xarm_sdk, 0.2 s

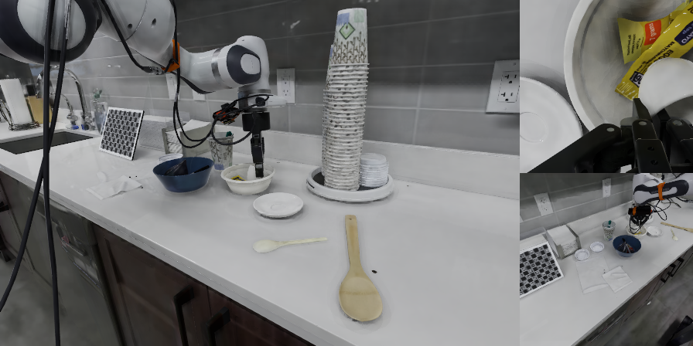R 726 -83 56, -14 -12 -98, 82 55 -18, 7. Camera 114 -554 339, 74 57 -35, 59 -80 -5
arm.set_servo_cartesian([726.0, -83.1, 56.2, -169.5, 1.2, 124.1])
arm.set_gripper_position(70)

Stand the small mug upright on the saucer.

arm.set_servo_cartesian([725.4, -83.4, 79.1, -169.8, 1.5, 124.0])
arm.set_gripper_position(2)
